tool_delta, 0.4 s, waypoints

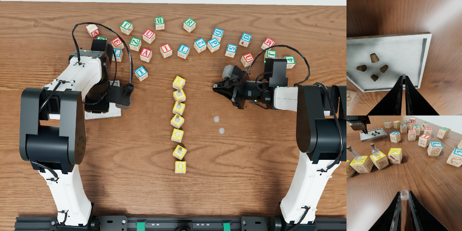R 152 848 397, -86 43 29, 32 1 95, 14. L -218 857 336, -20 98 -6, 4 -5 -100, 7. Camera 877, 2 94 34, 100 -2 0

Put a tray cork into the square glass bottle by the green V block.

R500500500500500500496 L498491486505501499498
